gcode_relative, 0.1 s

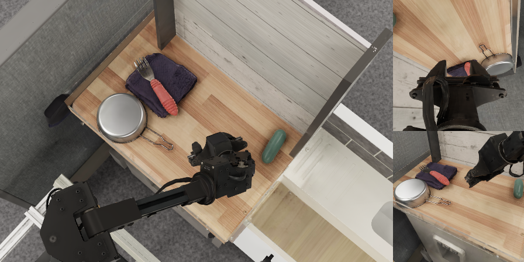R 288 -29 82, 20 54 -82, -89 46 9, 37. Camera 100 -168 1037, 19 17 -97, 66 -75 0

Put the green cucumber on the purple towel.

G91 G1 X9.3 Y-12.4 Z0.4 A-3.7 B3.7 C-7.9 S37.8
